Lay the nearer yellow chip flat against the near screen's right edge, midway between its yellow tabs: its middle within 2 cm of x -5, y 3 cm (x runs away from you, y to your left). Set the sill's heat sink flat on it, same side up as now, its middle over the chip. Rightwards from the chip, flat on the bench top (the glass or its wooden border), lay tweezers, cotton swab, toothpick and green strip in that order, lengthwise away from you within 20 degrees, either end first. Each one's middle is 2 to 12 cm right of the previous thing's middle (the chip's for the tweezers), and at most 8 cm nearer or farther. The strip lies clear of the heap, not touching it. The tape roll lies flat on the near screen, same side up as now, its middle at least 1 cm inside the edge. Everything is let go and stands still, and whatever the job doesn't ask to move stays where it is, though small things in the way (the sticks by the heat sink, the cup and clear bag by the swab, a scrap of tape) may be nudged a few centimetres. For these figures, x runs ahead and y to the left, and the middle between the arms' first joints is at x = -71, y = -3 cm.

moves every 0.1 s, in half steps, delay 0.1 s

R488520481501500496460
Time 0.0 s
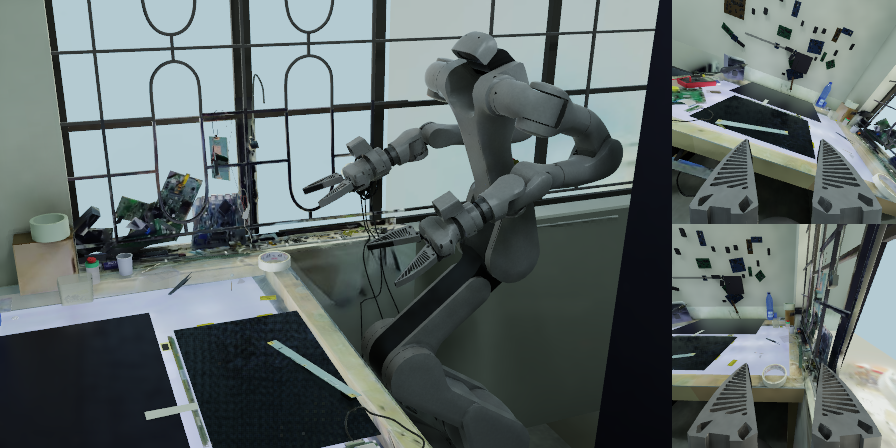C521 R478666739414537466464501593119e636623777 L521667620412538470457468585119e669622688

R477542464503498492460
R467548456505498493460
R465546456505498493465
R466544454505498493474
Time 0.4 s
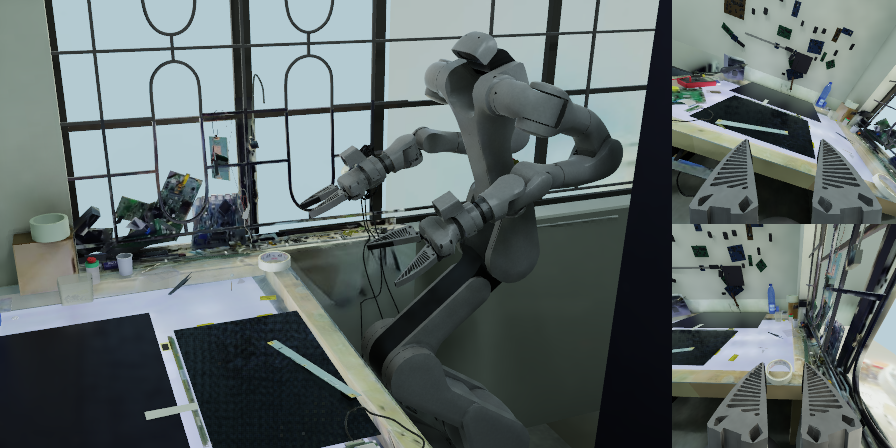C521 R475674732416543466463501593056e630632776 L521667620412538470457468585119e669622688

R465544456505498493495
R463544455505498493500
R463546455505498493500
R465540460505498493500
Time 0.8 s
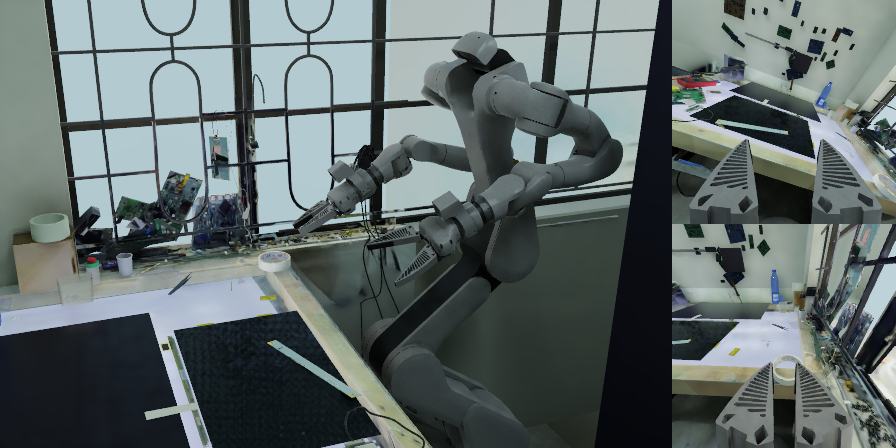C521 R469685722420549466461501592039e619644773 L521667620412538470457468585119e669622688

R475524476
R480518480503500499500
R484524479503500497500
R483522481501498496500
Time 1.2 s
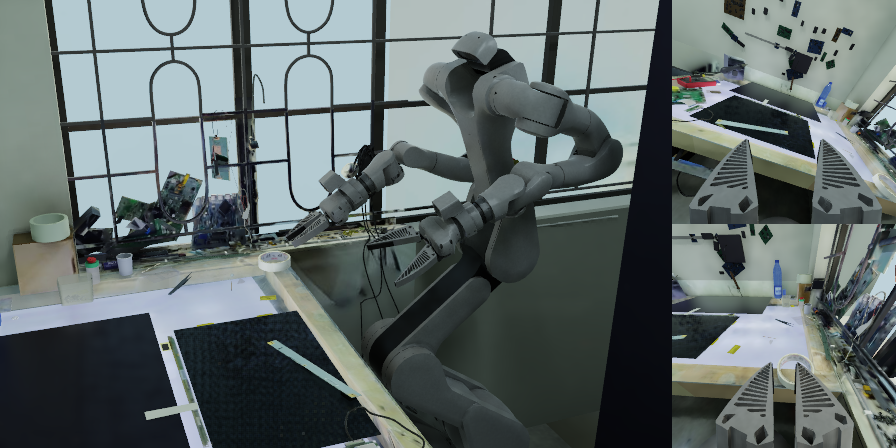C521 R465691716422552466460500592039e611651769 L521667620412538470457468585119e669622688

R484516486501500496500
R488514487
R490510488
R490508492503500499500
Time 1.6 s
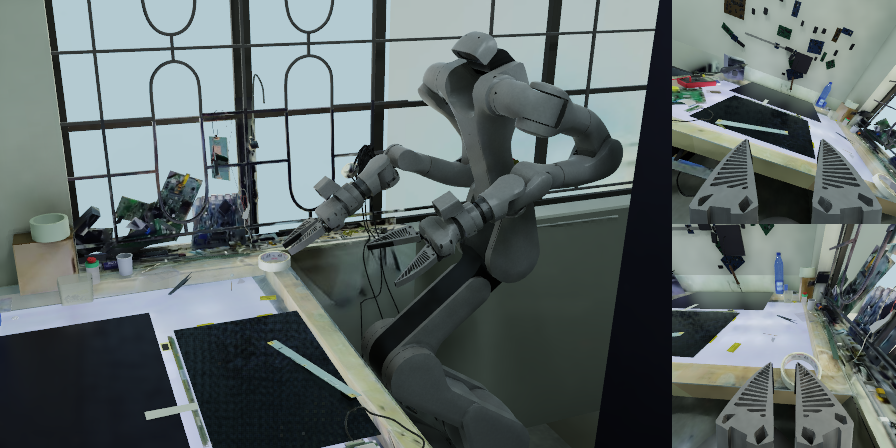C521 R463695713423555466460501591039e607654767 L521667620412538470457468585119e669622688

R492504493
R491506495
R493508495
R492506493501500498500
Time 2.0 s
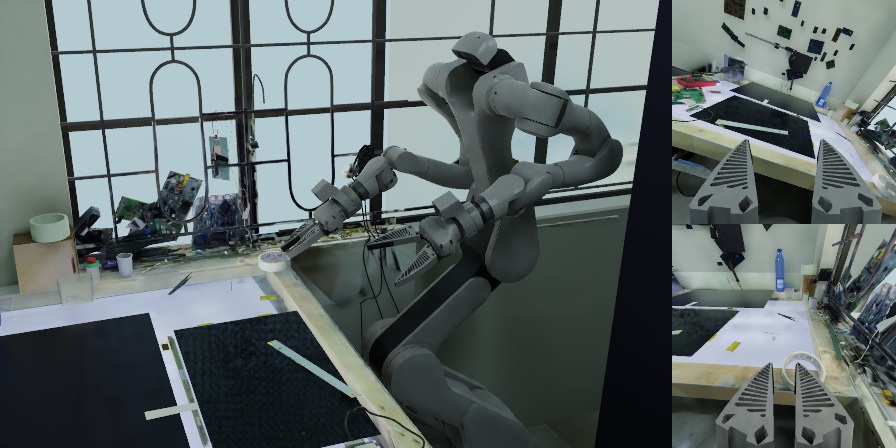C521 R462696712424556466459500591039e605655766 L521667620412538470457468585119e669622688

R493500495
R497500497
hold
hold
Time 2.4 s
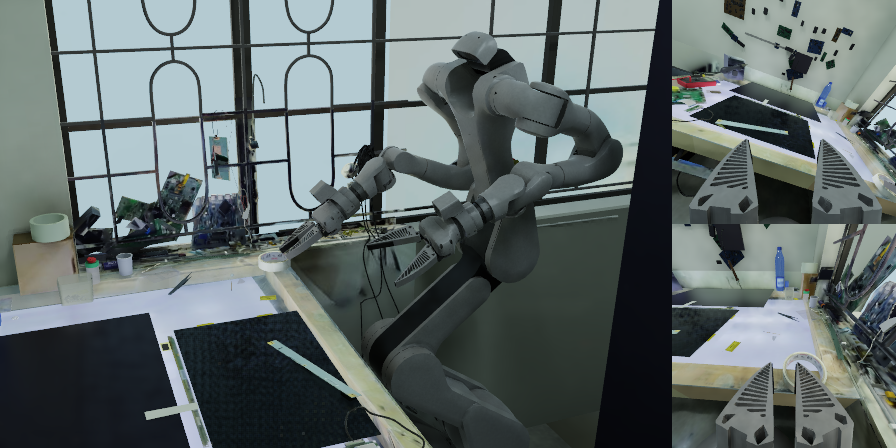C521 R461697711424556466459500591039e603656765 L521667620412538470457468585119e669622688

hold
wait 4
R481512493
R464524487
R460520486
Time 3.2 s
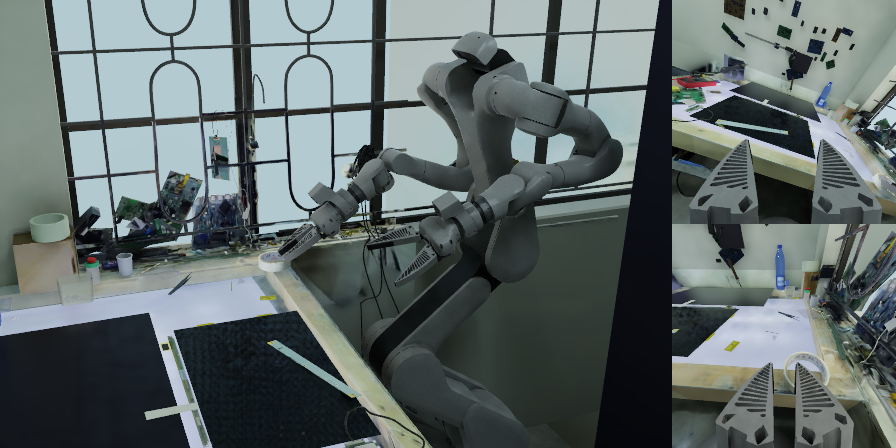C521 R459699710425557466459500591039e602656764 L521667620412538470457468585119e669622688

R472508490
R485510495
R491516497
R494518498
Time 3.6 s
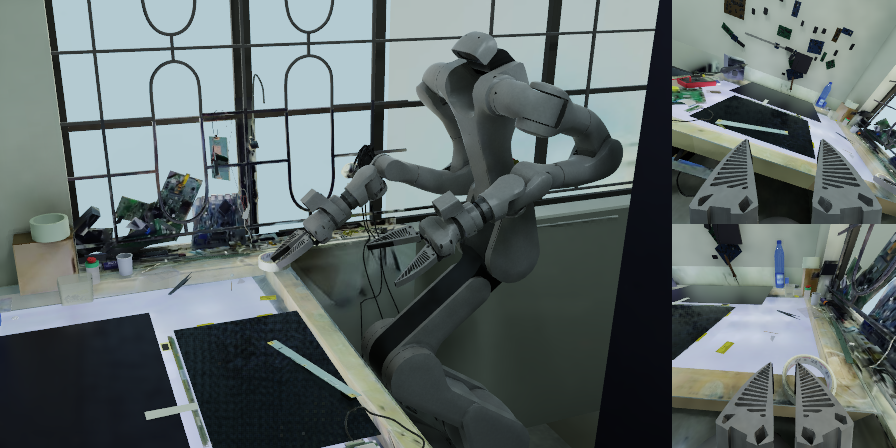C521 R455703709425557467460500591039e598658762 L521667620412538470457468585119e669622688

R497508497
R501504498
R503506499
R504510499
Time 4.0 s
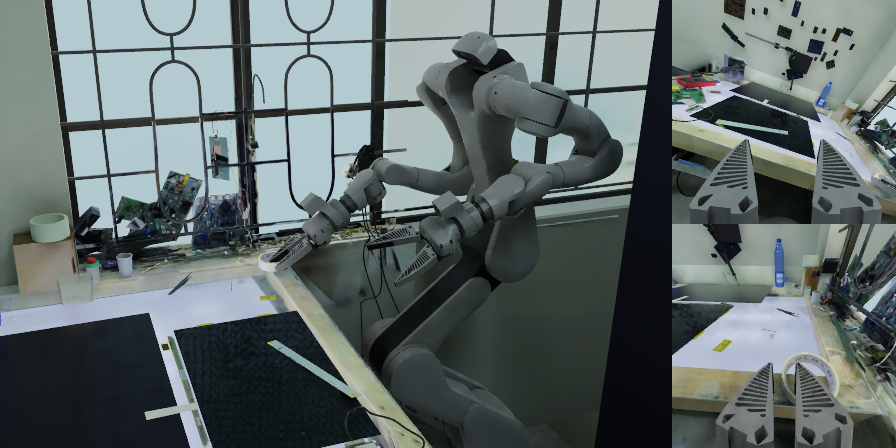C521 R454705709424556467460500591039e598658762 L521667620412538470457468585119e669622688

R508512503
R506508502
R506510502
R506510502
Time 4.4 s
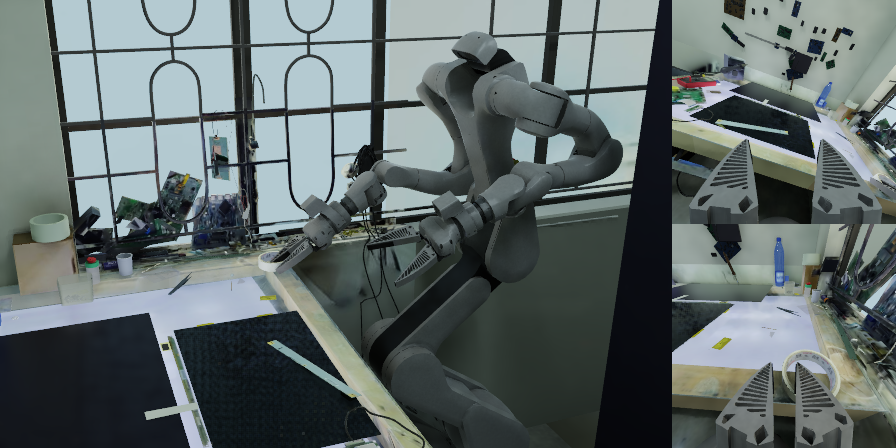C521 R455706709424556467460500591039e598658763 L521667620412538470457468585119e669622688

R506510502
R506508502
R506508502
R508508503
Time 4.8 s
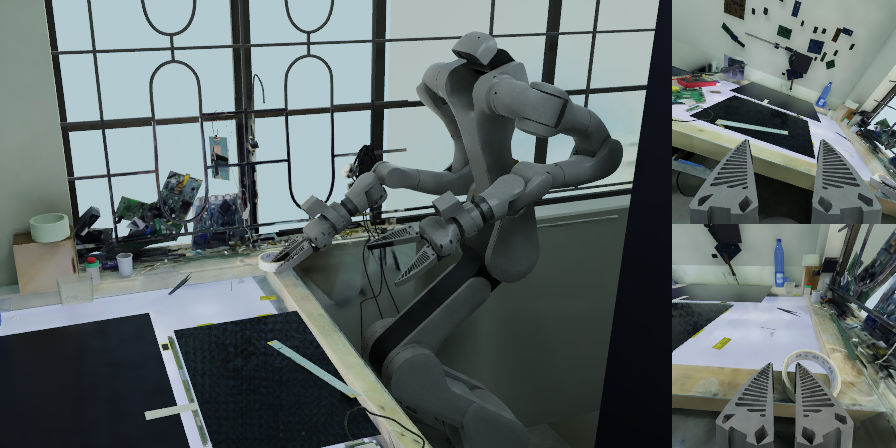C521 R455707709424555466460500591039e599658763 L521667620412538470457468585119e669622688

R508508503
R506508502
R506508502
R506508502
R506508502
R506508502
R506508502501500498461
R506508502501500498461
R507508498501498498481
R507508498501498498486
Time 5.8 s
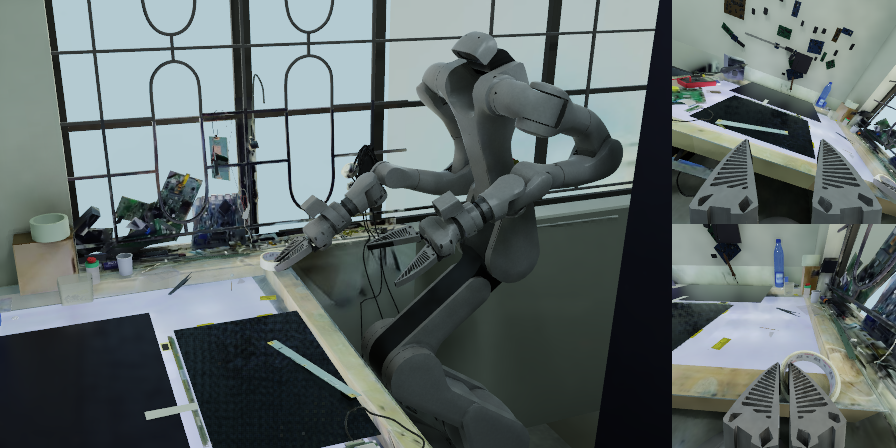C521 R455706709424555466460500592014e599658763 L521667620412538470457468585119e669622688

R507508498501500498486
R507508498501500498486
R504496499
R503484499
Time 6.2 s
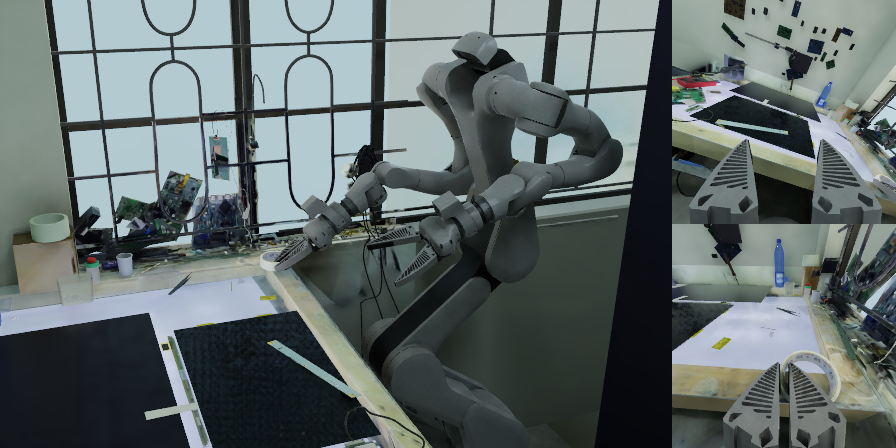C521 R455706709424556467460500591014e599658763 L521667620412538470457468585119e669622688

R501462498
R497442497
R496458499
R497480497
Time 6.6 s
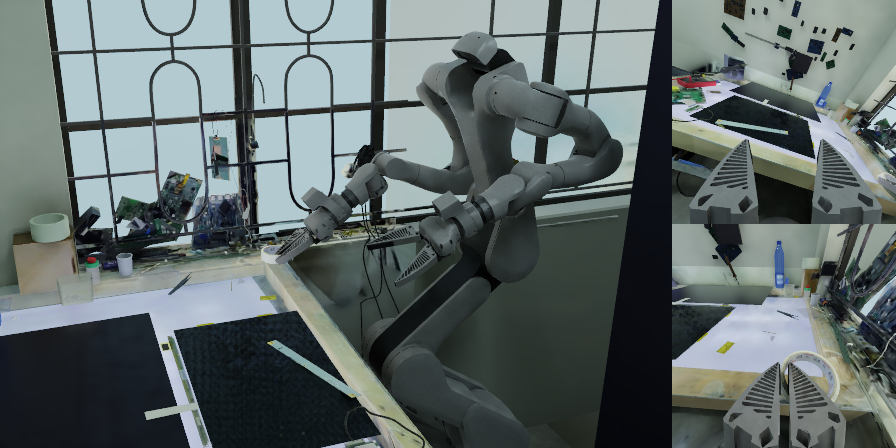C521 R455700709425557467459500591013e598658763 L521667620412538470457468585119e669622688

R497494497
R497494497
R497494497
R499494497
R498496499
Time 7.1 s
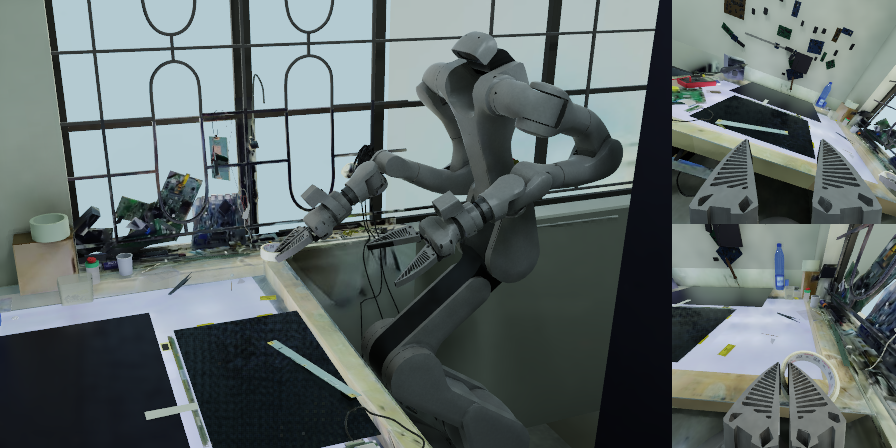C521 R455699709424556467459500591013e597658762 L521667620412538470457468585119e669622688

hold
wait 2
R493500472500496500490
R487500442500492500490
R484498426500490500490
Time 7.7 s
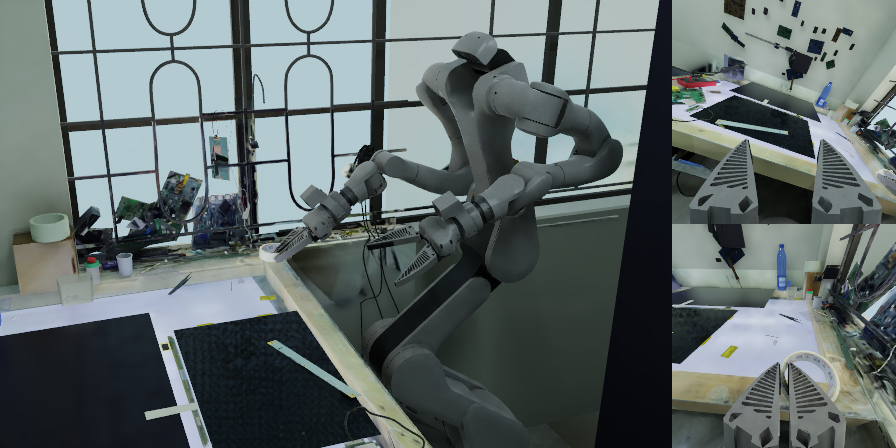C521 R455699705425556465457500590013e595659762 L521667620412538470457468585119e669622688

R485498454499494502490
R484498456499494502490
R484498439500490500490
R481496429500490500490
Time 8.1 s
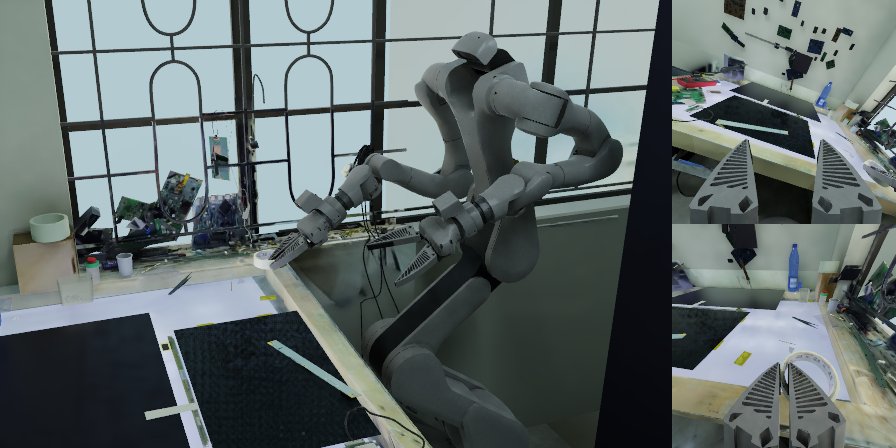C521 R452699693427556460452500588013e589661758 L521667620412538470457468585119e669622688

R485498452500494500490
R487498453500492500490
R486500440500490500490
R484498426499490502490
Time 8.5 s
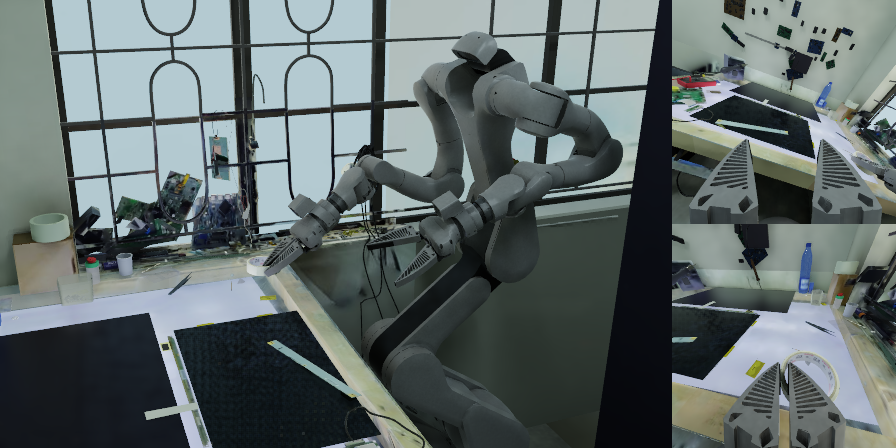C521 R450699682430556456447500585013e582662754 L521667620412538470457468585119e669622688

R488498449500494500490
R483496452499494502490
R484498439502490501490
R481496427500488500490
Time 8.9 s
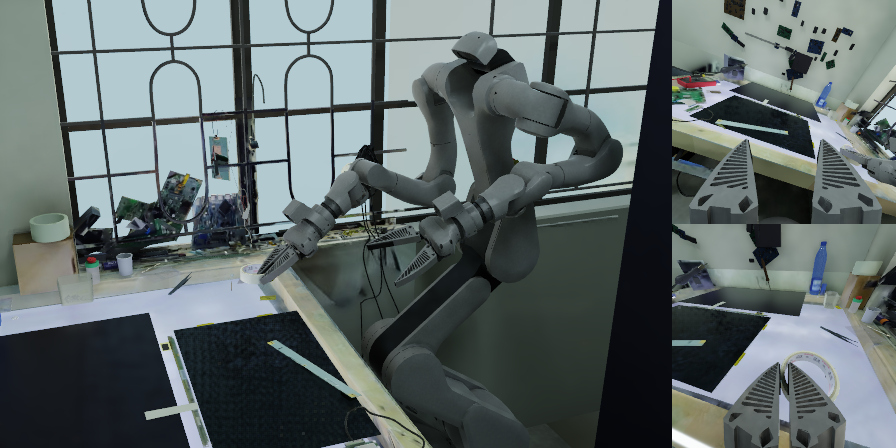C521 R447699670433556452442500581013e575663750 L521667620412538470457468585119e669622688

R486494450499494502490
R488496449499494502490
R485496435500490500490
R479494427499490502490
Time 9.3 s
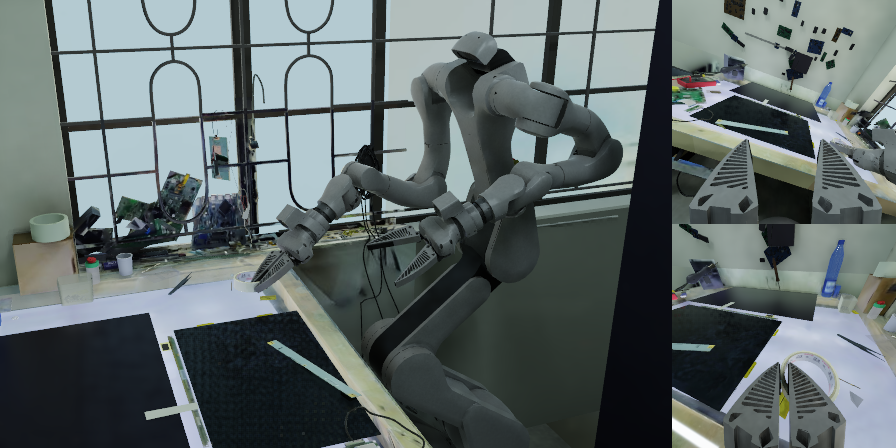C521 R445699658436557448437500578013e568662745 L521667620412538470457468585119e669622688

R487494447497492501490
R488494445498492499490
R486496433498490499490
R486492421497488501490
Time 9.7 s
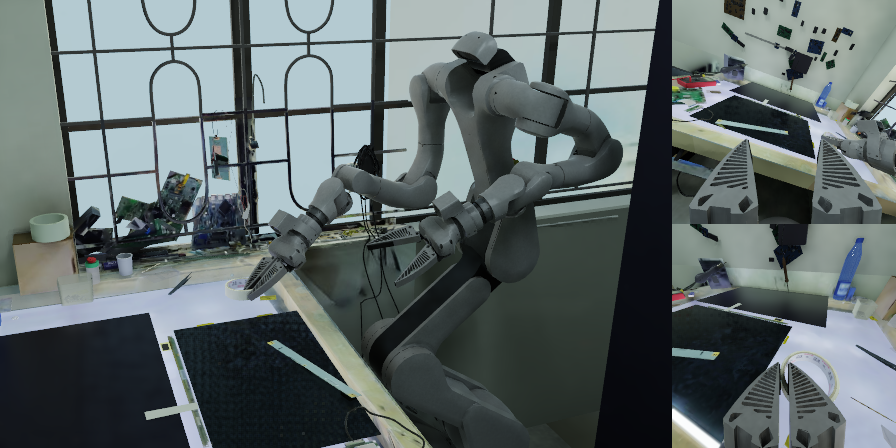C521 R442700647439557444432500574013e561661740 L521667620412538470457468585119e669622688

R490492445497492501490
R491492443498492499490
R489496430498490499490
R484490420497488501490
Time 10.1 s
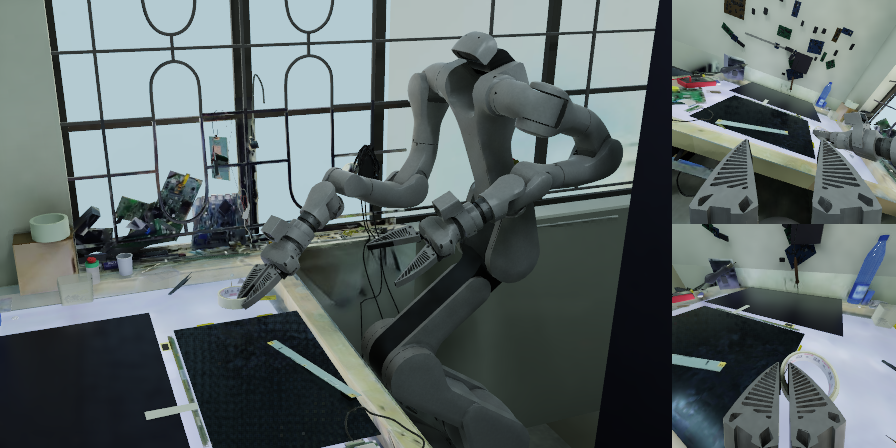C521 R440700635443557441428500569013e554658735 L521667620412538470457468585119e669622688

R488490445497492501490
R488492445497492501490
R490496433498490499490
R488492428498490499490e449472475
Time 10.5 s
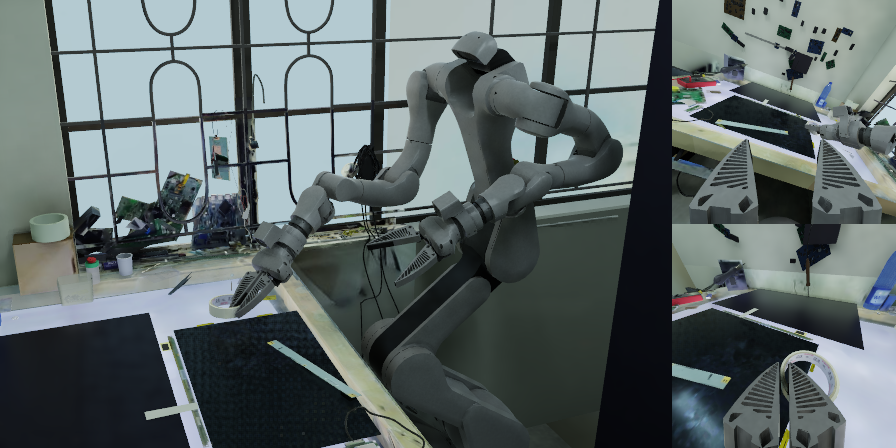C521 R437700624446556437424500565013e547654730 L521667620412538470457468585119e669622688

R489490443497492501490e457476484
R481500465
R487510470500496500490
R496510469
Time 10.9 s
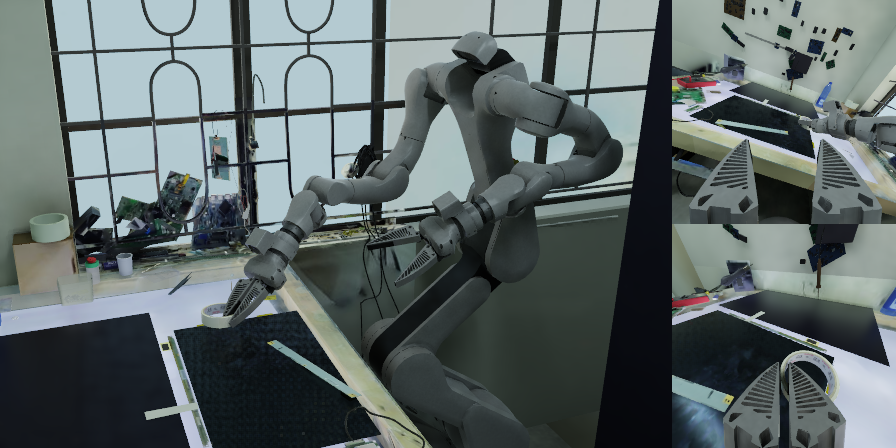C521 R435700614450556434421500561013e540649726 L521667620412538470457468585119e669622688

R495504473
R498504476497496501490e481492500
R499502485e481496506
R489506502
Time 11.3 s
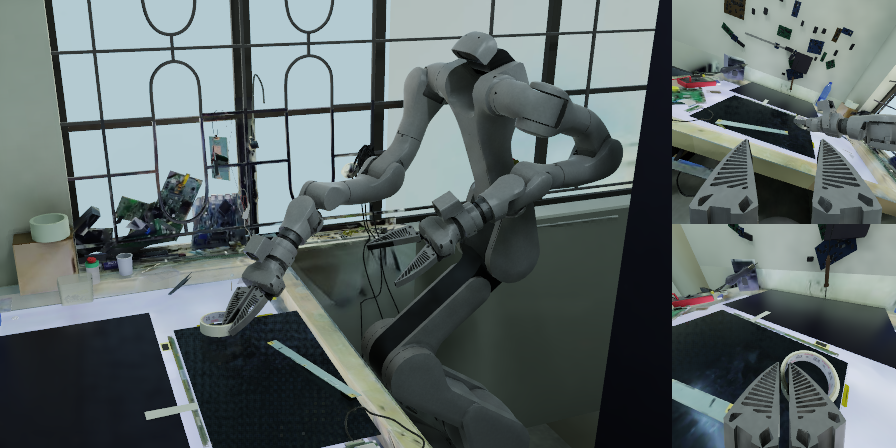C521 R435702609452556433419501559013e537647724 L521667620412538470457468585119e669622688

R495508502
R498510499
R501512498
R501512498
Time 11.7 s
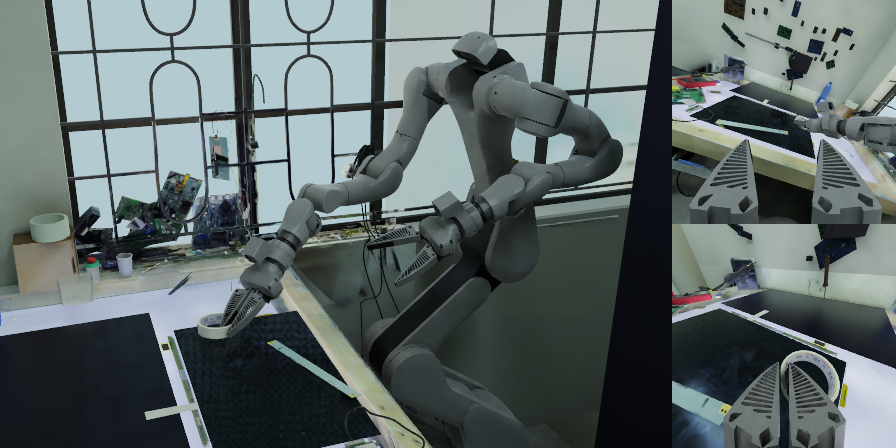C521 R434704609451556433419500559013e536647725 L521667620412538470457468585119e669622688

R501506498e489500507
R501502498500500500517e489500507
R490498503500502500517
R495500502500502500515
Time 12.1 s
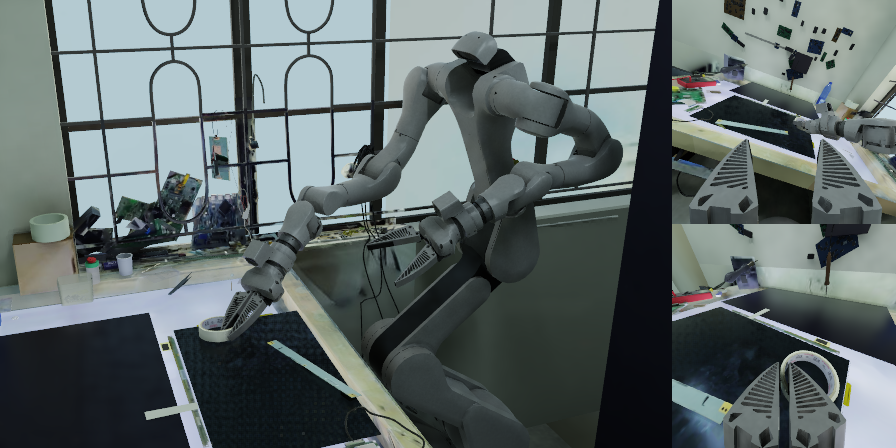C521 R435705609452556433419500558020e535647725 L521667620412538470457468585119e669622688

hold
hold
hold
hold
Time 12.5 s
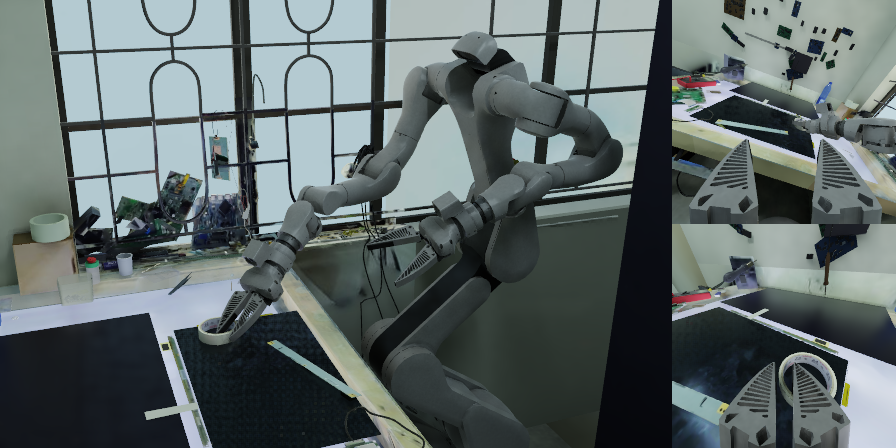C521 R434705609451556433419500559028e535647725 L521667620412538470457468585119e669622688

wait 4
R500474500
R499450502
R487458529501504498518
R476472555503506499518
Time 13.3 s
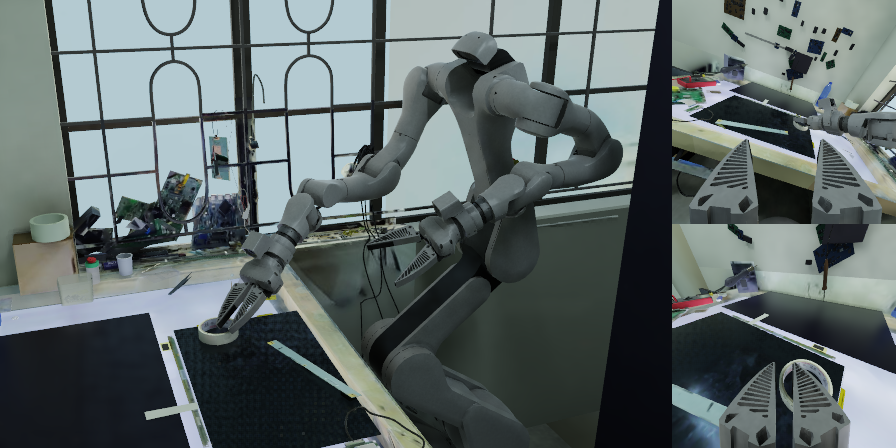C521 R434698609451555433420500559033e534647726 L521667620412538470457468585119e669622688

R481492553503506499510
R481504553503506499500
R478510562503508499500
R472512571503508499500
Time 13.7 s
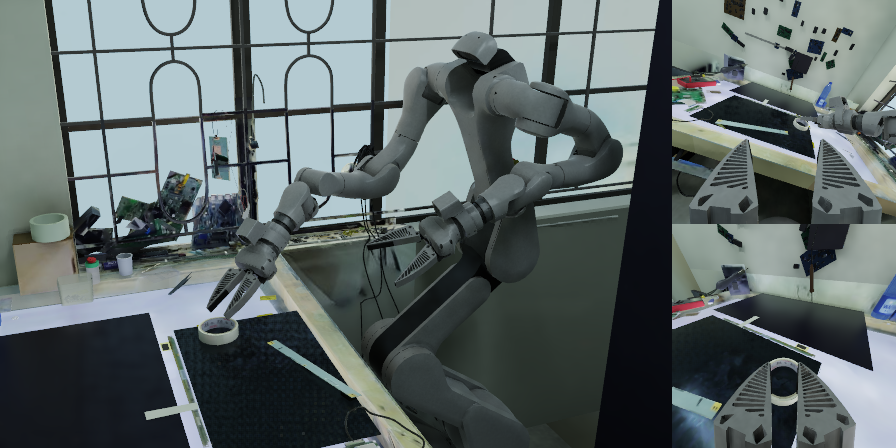C521 R429695618448556435422500562046e534649730 L521667620412538470457468585119e669622688

R474514572503508497500
R475514570501508496500
R478512567501508496500
R478514567503508497500
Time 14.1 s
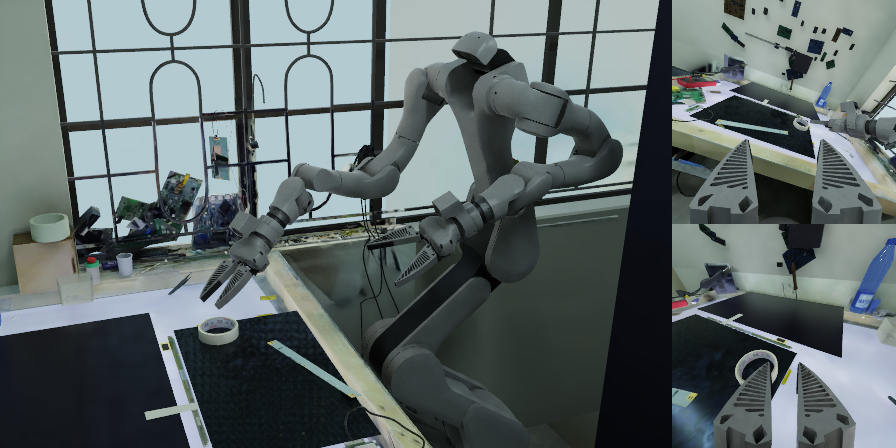C521 R422695634444556439427500568046e534652736 L521667620412538470457468585119e669622688

R476512568503506499500
R476512568501506498500
R476514568501508496500
R478514567503508497500
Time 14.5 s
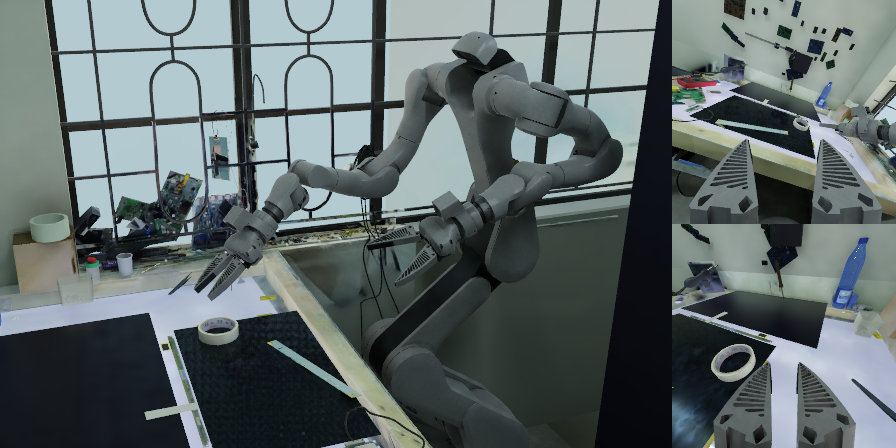C521 R416696647441557443431500572046e533654742 L521667620412538470457468585119e669622688

R478512567503508497500
R476512566501506496500
R476510566501506498500
R476510568503508499500
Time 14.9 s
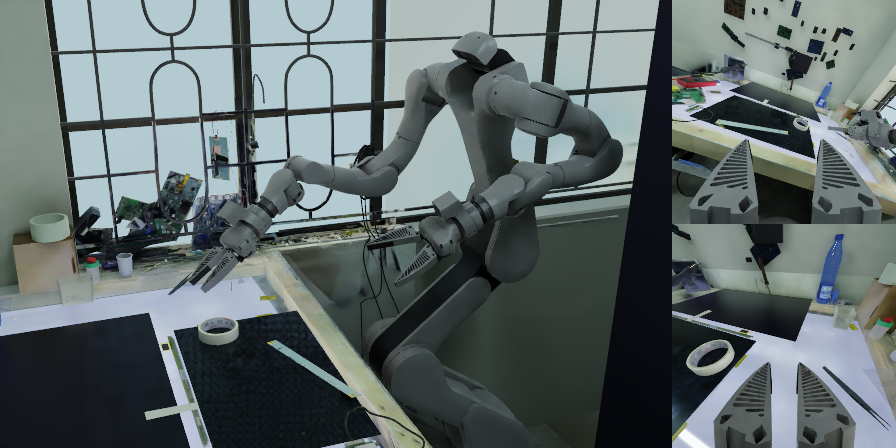C521 R410697661438558447435500576046e532655746 L521667620412538470457468585119e669622688

R476512566503508497500
R476512566501508496500
R478510560501506498500
R490510539
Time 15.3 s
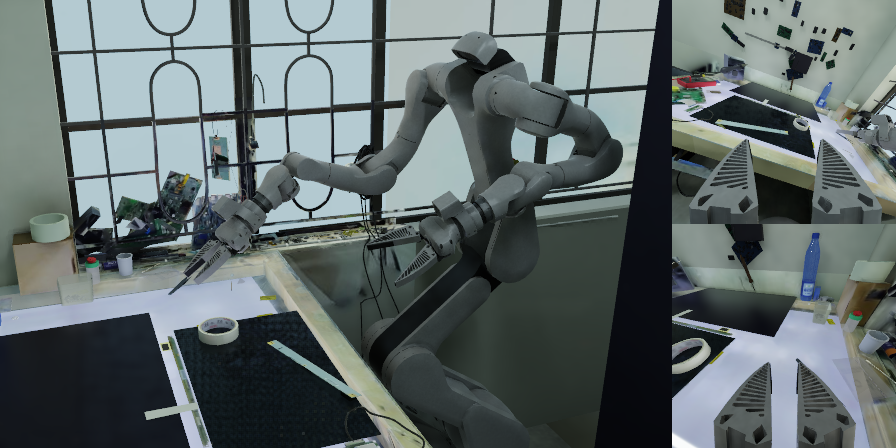C521 R404698674435559451440500580046e531656751 L521667620412538470457468585119e669622688

R491506531501502498500
R489504530501504498500
R490504528
R494508523501502498500
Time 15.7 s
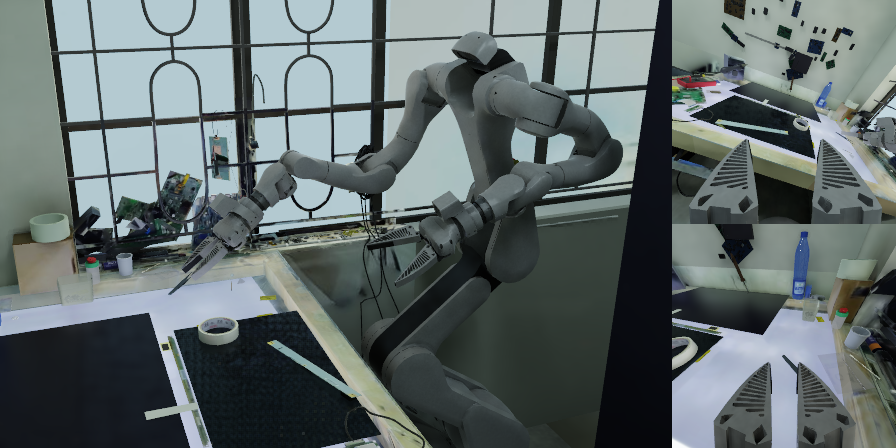C521 R401698681434559453442500582046e531656753 L521667620412538470457468585119e669622688

R494508521
R498508516501502498500
R498506512
R499506510
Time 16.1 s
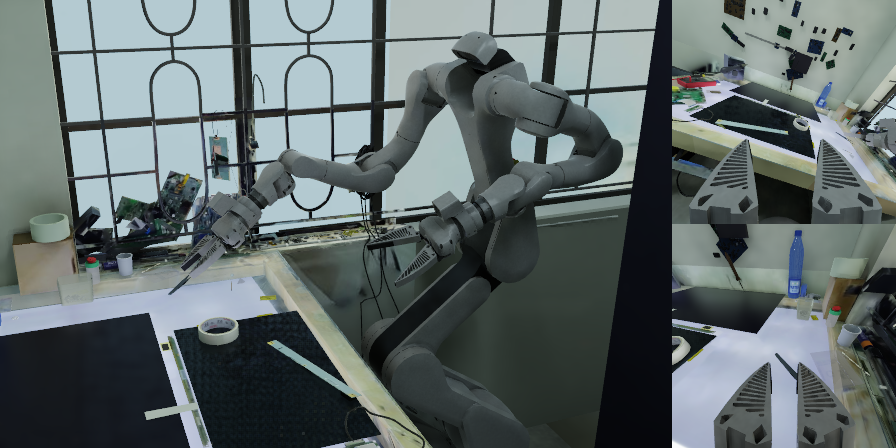C521 R399699685434559454443500582046e530656755 L521667620412538470457468585119e669622688

R498506512
R498506512501502498500
R499504510
R500506506
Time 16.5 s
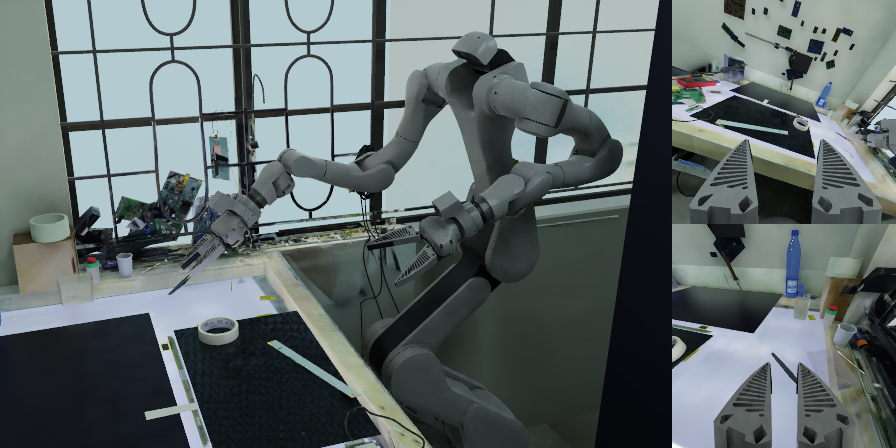C521 R398699687433560455444500583046e530656755 L521667620412538470457468585119e669622688

R502506505
R503506503
R502504501
R504504501
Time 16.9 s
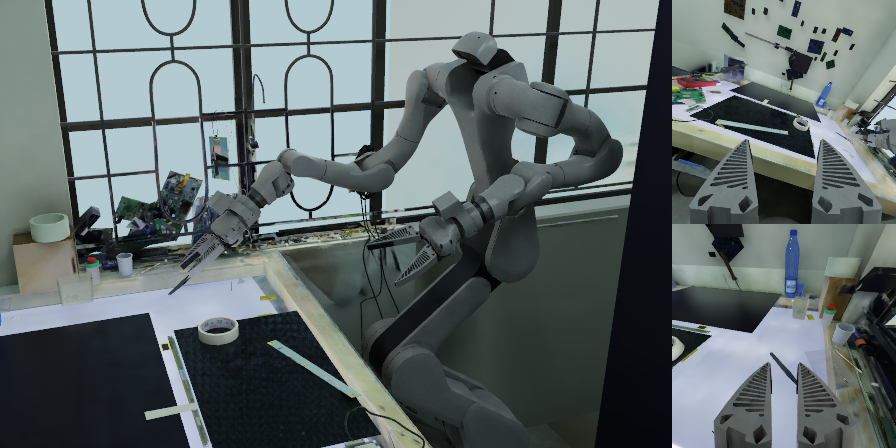C521 R398699687433560456444500583046e530656755 L521667620412538470457468585119e669622688

R504504501
hold
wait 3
R487510489
R474516482500496500500
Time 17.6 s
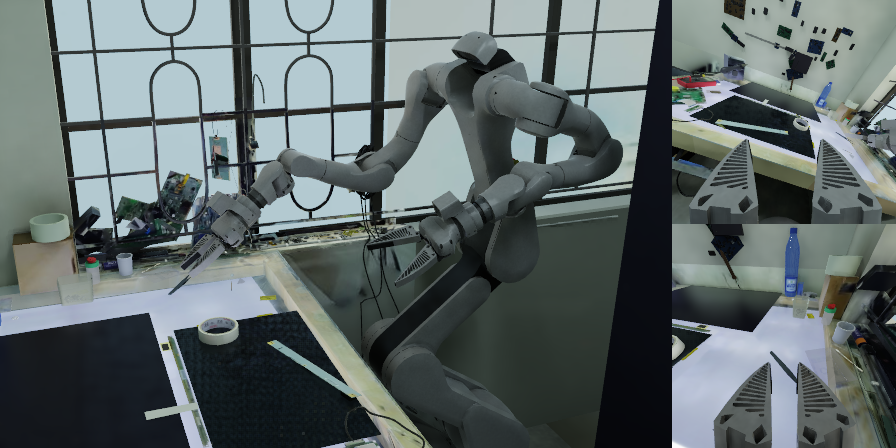C521 R398700688434561456444500583046e529656755 L521667620412538470457468585119e669622688

R468506476
R467500486501496504500
R479496488
R487500495
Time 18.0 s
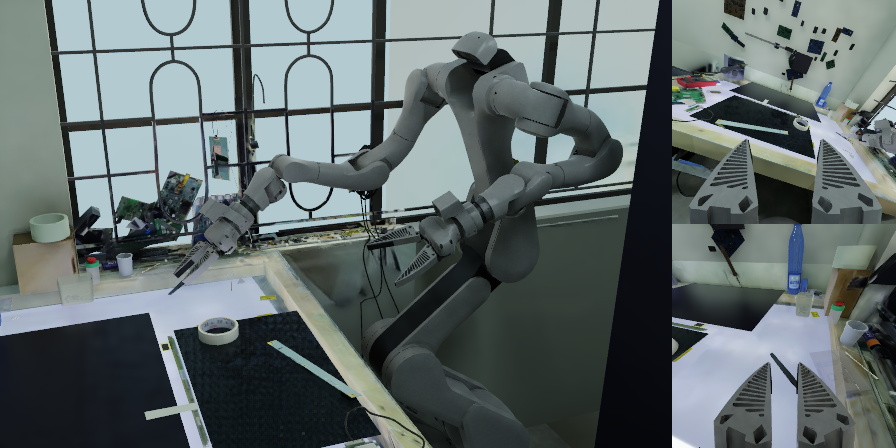C521 R394704684435561454442501582046e526654754 L521667620412538470457468585119e669622688

R491504497
R493506495
R493502495
R495502496
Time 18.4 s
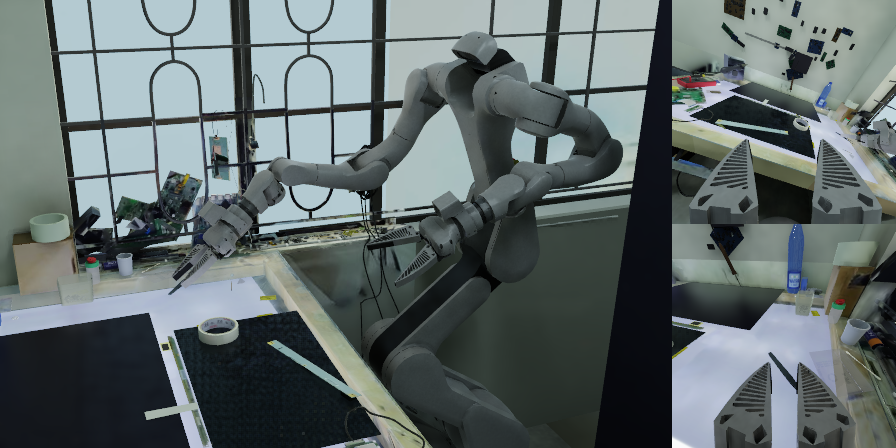C521 R394706684435561454442500582046e526653753 L521667620412538470457468585119e669622688

R497502497
R500504500
R504508501
R502506501
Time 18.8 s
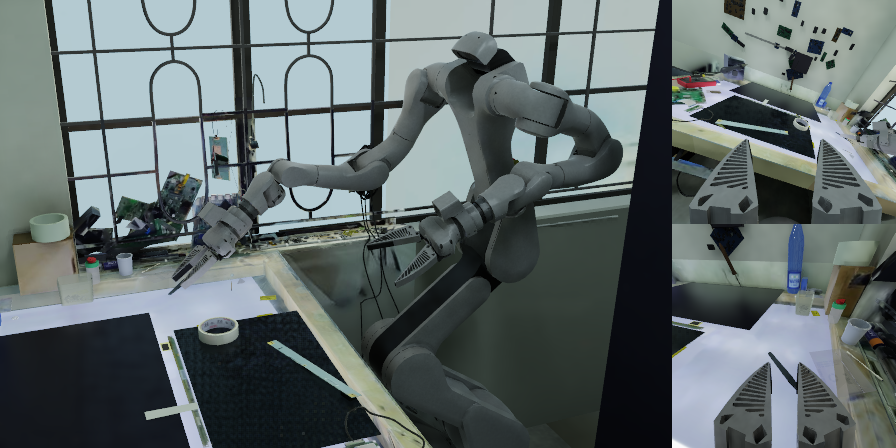C521 R393706684435560453442500581046e526654753 L521667620412538470457468585119e669622688

hold
hold
hold
R500502500500500500460
R500502500500500500460
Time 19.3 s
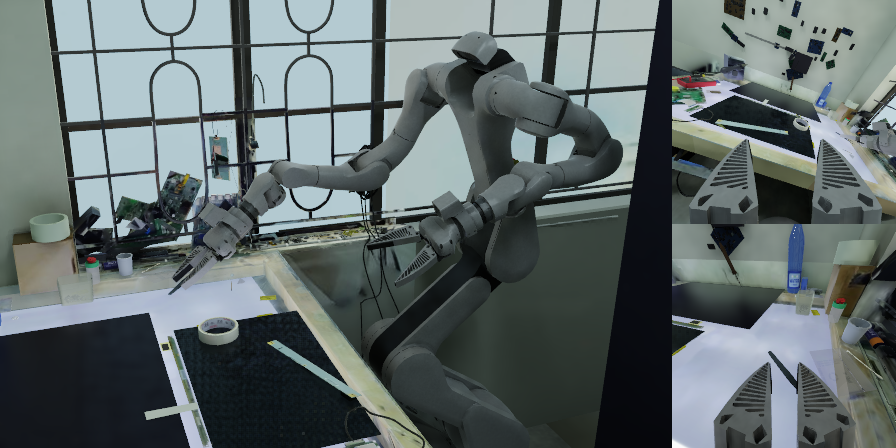C521 R393707684435560454442500581036e526654754 L521667620412538470457468585119e669622688

R501502498500500500473
R501502498500500500492
R501500498500500500492
R500500500500500500492
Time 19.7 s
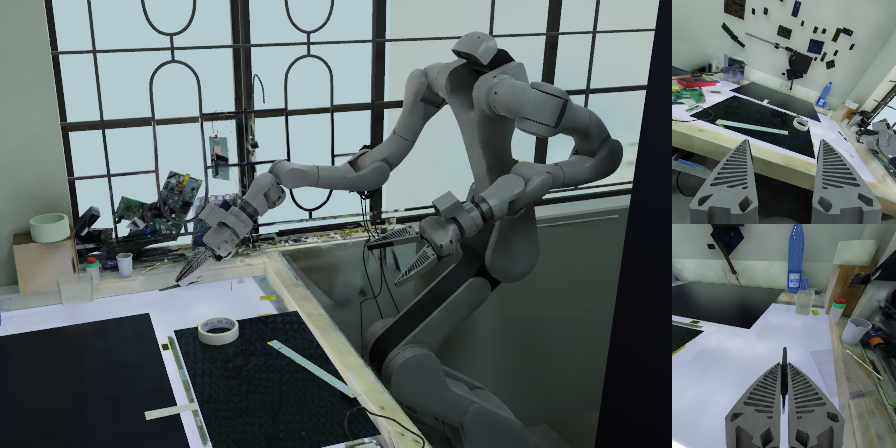C521 R393707684435560453442500581008e526654754 L521667620412538470457468585119e669622688

R500492500
R500484500
R500468500
R497458503
R494466504
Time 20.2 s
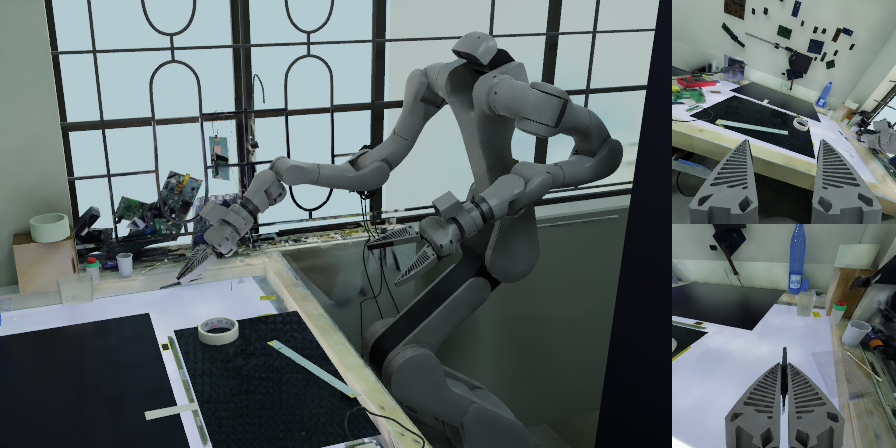C521 R394704684435560453441500581008e526654754 L521667620412538470457468585119e669622688

R492480504
R493490502
R493490502
R493490502
R495492502
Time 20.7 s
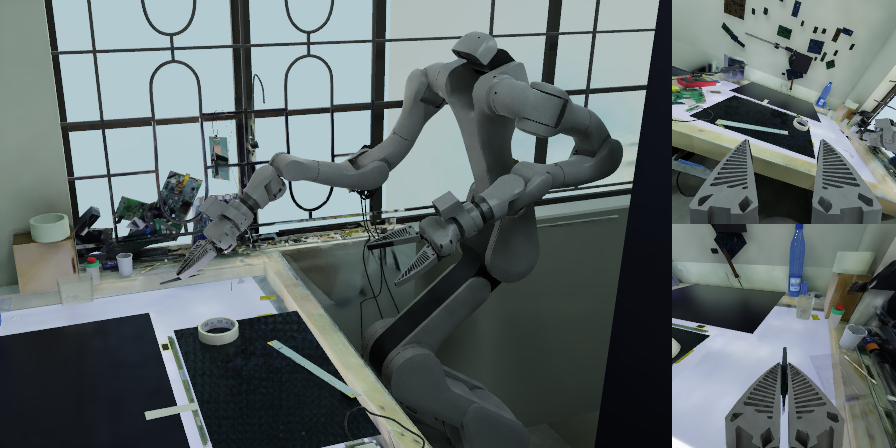C521 R394702684435560453442500581008e526653754 L521667620412538470457468585119e669622688

R495494502
R497496501
hold
hold
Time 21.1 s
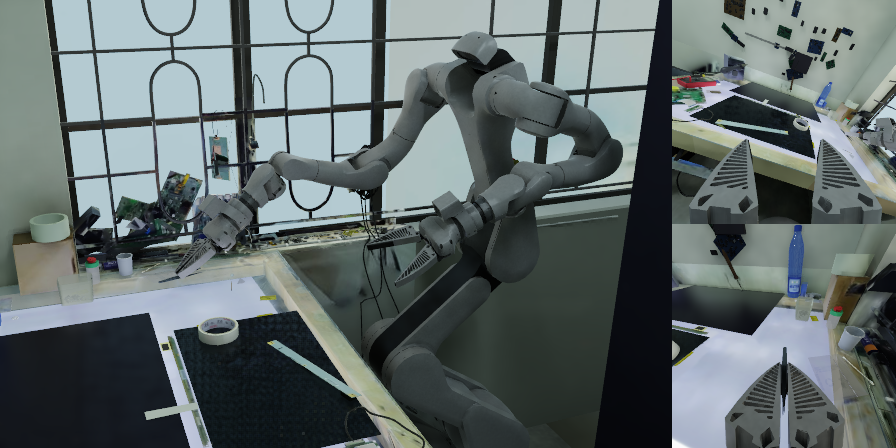C521 R394701684435560453442500581008e526653753 L521667620412538470457468585119e669622688

hold
R519498477500504500492
R538498454500506500492
R551506442501506498492
R553508442501506498492
R554506439501506498492
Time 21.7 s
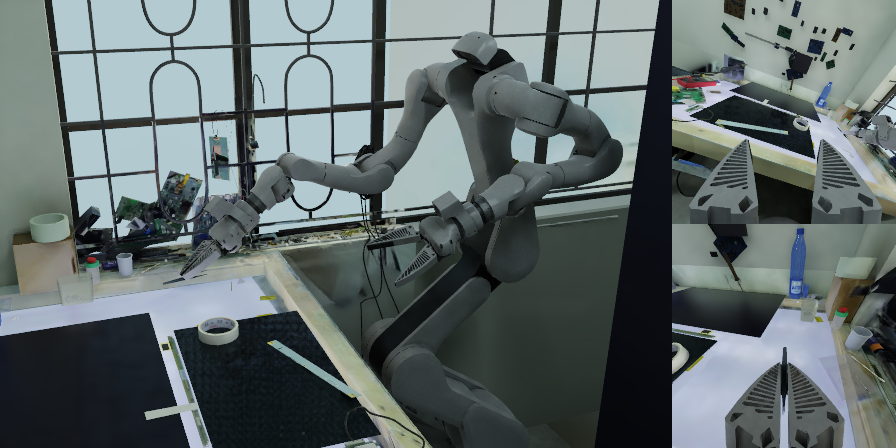C521 R399699677432560457446500584008e530655747 L521667620412538470457468585119e669622688

R553508442501506498492
R551506442498506499492
R547506447500506500492
R543506452500504500492
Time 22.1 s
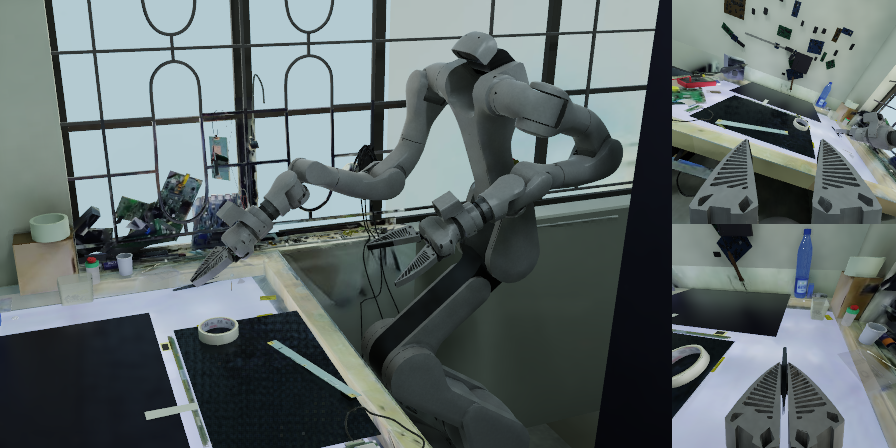C521 R408699666430560460450500587008e538655739 L521667620412538470457468585119e669622688

R533504461500504500492
R525512473
R518518479
R515522486500502500492
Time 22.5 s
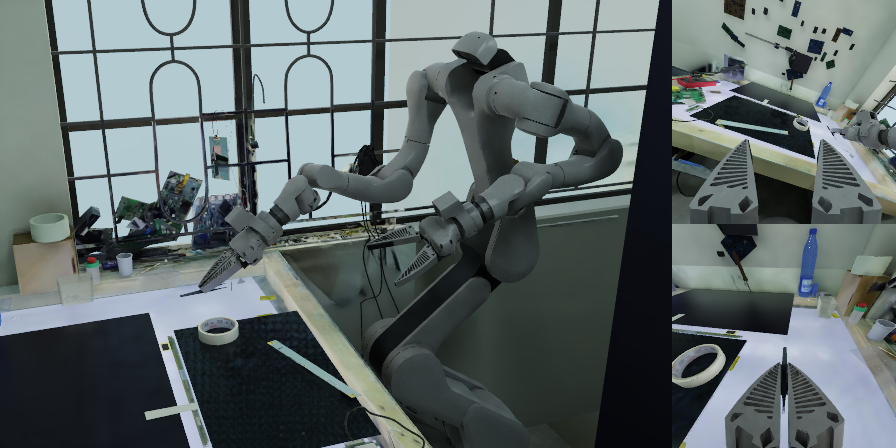C521 R413700659430560462452500588008e543655734 L521667620412538470457468585119e669622688

R513518488
R512516490
R509512493
R506512496
